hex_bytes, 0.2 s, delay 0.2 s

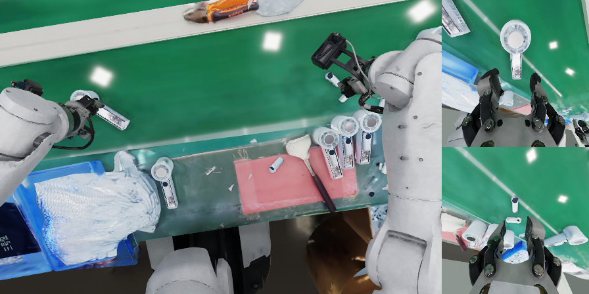R 318 677 36, 1 100 3, 62 -3 79, 41. L -318 664 -55, 0 100 -1, 56 0 83, 59. Camera 759, 0 98 -20, 100 0 0

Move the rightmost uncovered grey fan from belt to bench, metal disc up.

80680187D800800800AB28118198797F77FF801854
